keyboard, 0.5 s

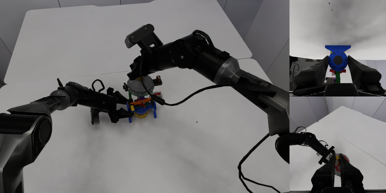R -27 426 437, -55 68 49, 67 1 74, 9. L -64 644 429, 75 63 17, -22 0 98, 52. Camera 688, 0 80 60, 100 0 0

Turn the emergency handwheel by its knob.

R> d5 r1 s9 x9 L> x41
